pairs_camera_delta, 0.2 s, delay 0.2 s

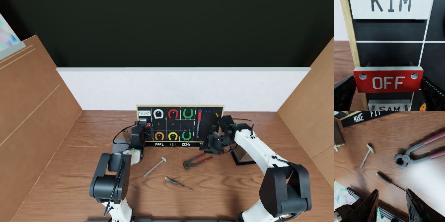R 197 209 736, -57 51 64, 81 49 33, 34. L -142 103 874, 4 -45 89, 100 2 -3, 75. Camera 849, -2 -70 -72

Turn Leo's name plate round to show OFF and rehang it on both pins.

R: position x=+0 y=+0 z=+0 grip=-1 | L: position x=+2 y=-6 z=+13 rotation rx=+0.0 ry=+0.1 rz=+0.1 grip=-40
